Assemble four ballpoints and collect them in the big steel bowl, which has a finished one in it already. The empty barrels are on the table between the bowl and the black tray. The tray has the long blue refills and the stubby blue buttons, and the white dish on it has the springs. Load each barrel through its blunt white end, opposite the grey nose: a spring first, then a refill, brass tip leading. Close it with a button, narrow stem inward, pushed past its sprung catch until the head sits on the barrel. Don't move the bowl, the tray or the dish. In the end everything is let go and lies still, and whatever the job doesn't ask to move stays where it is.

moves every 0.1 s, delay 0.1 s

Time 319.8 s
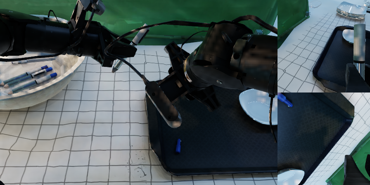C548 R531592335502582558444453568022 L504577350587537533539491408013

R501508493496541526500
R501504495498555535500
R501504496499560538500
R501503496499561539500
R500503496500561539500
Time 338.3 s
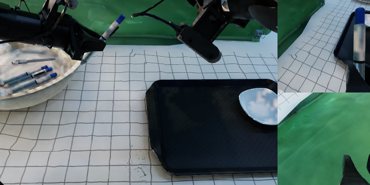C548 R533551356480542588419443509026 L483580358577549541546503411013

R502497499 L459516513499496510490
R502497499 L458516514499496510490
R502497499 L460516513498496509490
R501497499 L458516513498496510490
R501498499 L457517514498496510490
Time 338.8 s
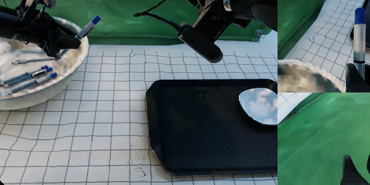C548 R533551356479542588419442508026 L468583364568557545549510413013

L460516513499496509490
L458516513499495510490
L456517513499495510490
L458516513499495510490
L457516513499495510490
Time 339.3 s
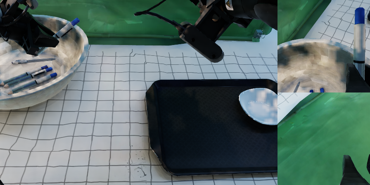C548 R533551356479542588419442508026 L453587370558565550552518416013

L456516514499495510490
L458515513499495509490
L456516513499495510490
L454516513499495510490
L457516512499495510490
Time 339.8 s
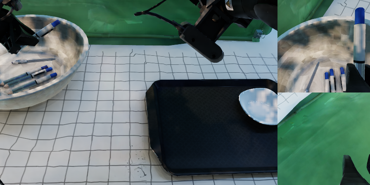C548 R533551356479542588419442508026 L438591376547571553553526419013

L457518512498494510490
L456521513498494510490
L459521511497494510490
L460528510495494510490
L462534509494494511490
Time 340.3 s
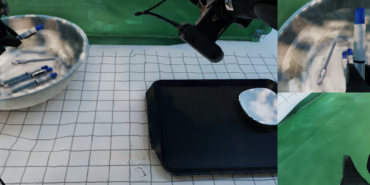C548 R533551356479542588419442508026 L424597380536577553553531421013

L467534508494494510490
L474540505491494509490
L480544503490494508490
L485542502490494507490
L490545501489495507490
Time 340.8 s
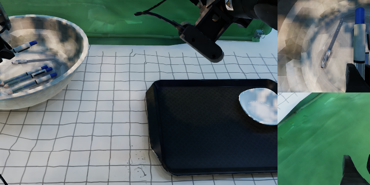C548 R533551356479542588419442508026 L416612381524586545554527420013

L493546501489495507490
L494542500490496507490
L494534500493497505490
L494525501497498503490
L494515501
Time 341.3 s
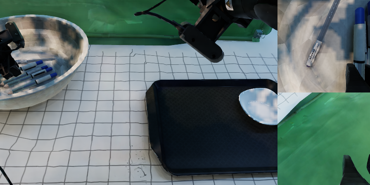C548 R533551356479542588419442508026 L416626381518592535556519419013

L494510501
L495510499
L496510498
L496510498498499501514
L496510498498499502509
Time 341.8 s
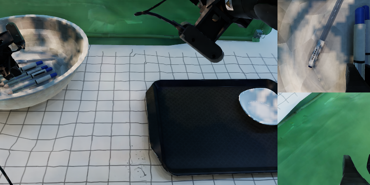C548 R533551356479542588419442508026 L415626382517592536556521420015

L496509498499499501506
L497510497
L498510496
L499509495
L500493495499501501500
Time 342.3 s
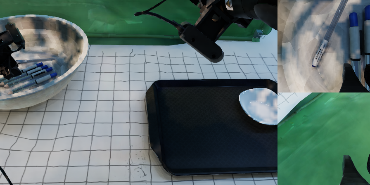C548 R533551356479542588419442508026 L414627383516591538557523421022

L500476496501501501500
L500459500505501501500
L500445500508500501500
L500438500510500502500
L499438498510499502500
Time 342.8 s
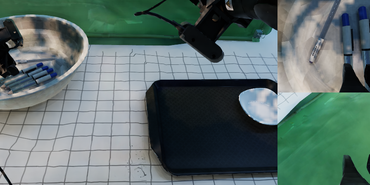C548 R533551356479542588419442508026 L415618381515591539555525420022

L499442493510499501500
L499445489510499501500
L497449488510499501500
L498459493509499501500
L498463495508499500500
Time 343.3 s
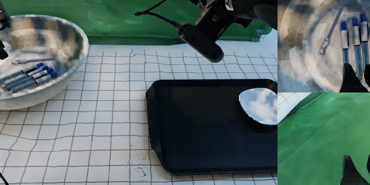C548 R533551356479542588419442508026 L415601376513588546554533423022

L499465496508499500500
L498466496508500500500
L499467497508500500500
L499471498507500500500
L499474498506499500500
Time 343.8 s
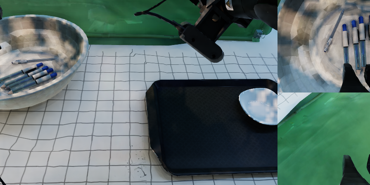C548 R533551356479542588419442508026 L415594374512586550554537424022

L500476498506499500500
L500476498506499500500
L499476499506499500500
L498476500506499500500
L498478500506499499500
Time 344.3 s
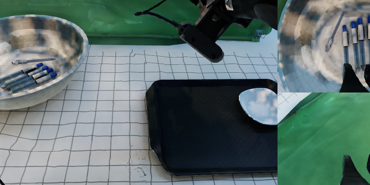C548 R533551356479542588419442508026 L415590373511585552553539425022

L499481501505499499500
L499483501505500499500
L500484501505500500500
L500484501505500500500
L500484502504500500500
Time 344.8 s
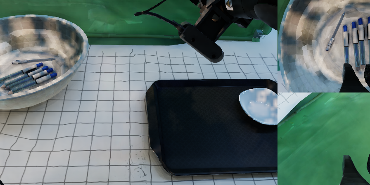C548 R533551356479542588419442508026 L415589372512584553554539425022

L499486503504499500500
L499490503503499500500
L499492502
L499495502
L499497502
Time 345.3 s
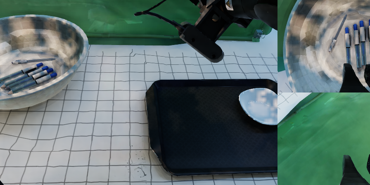C548 R533551356479542588419442508026 L415586373512583555554541427022

hold
hold
hold
hold
hold
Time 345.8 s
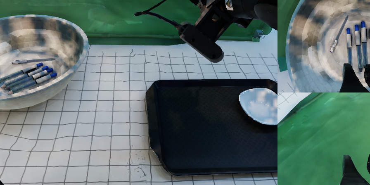C548 R533551356479542588419442508026 L414586373511582556554542427022

hold
hold
hold
hold
hold
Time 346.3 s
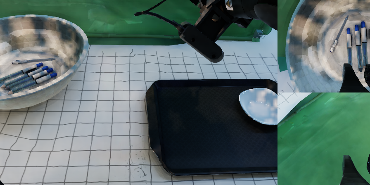C548 R533551356479542588419442508026 L414586373511582556554542427022

hold
hold
hold
hold
hold
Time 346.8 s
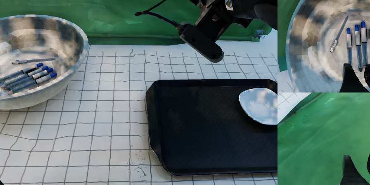C548 R533551356479542588419442508026 L414586373511582556554542427022

done
